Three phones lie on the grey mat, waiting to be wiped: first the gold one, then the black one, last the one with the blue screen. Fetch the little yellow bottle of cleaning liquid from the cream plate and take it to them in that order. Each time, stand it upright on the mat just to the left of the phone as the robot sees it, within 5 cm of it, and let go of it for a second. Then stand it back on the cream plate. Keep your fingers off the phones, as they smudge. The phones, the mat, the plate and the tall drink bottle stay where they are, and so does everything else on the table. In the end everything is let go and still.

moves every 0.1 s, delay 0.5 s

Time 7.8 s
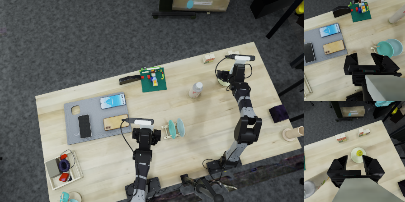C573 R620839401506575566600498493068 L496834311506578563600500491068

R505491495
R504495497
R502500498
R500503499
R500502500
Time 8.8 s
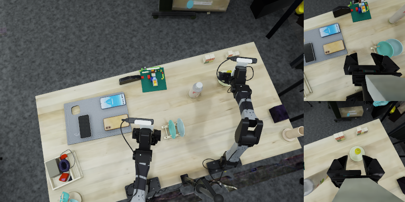C573 R622838398507574567600498491068 L496834311506578563600500491068

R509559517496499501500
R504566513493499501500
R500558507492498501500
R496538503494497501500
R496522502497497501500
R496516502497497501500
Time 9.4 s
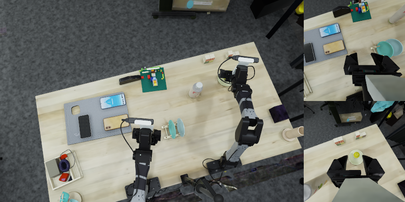C573 R624838403509569572599499489068 L496834311506578563600500491068

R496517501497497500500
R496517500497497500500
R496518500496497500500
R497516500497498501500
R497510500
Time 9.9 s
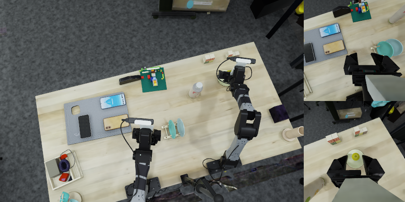C573 R626850406510572569599498488068 L496834311506578563600500491068

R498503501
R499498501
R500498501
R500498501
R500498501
